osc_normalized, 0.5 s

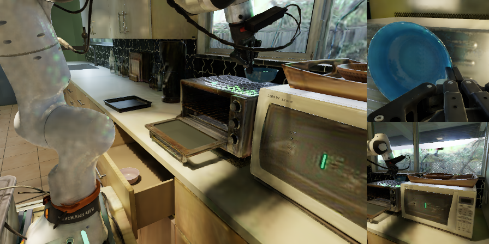R 587 38 583, 36 4 -93, -93 -11 -36, 3. Camera 20 -596 685, 42 84 -34, 90 -44 0

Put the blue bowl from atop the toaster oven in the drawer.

[-0.087, 0.155, -0.003, 0.011, 0.020, -0.086, 1.00]
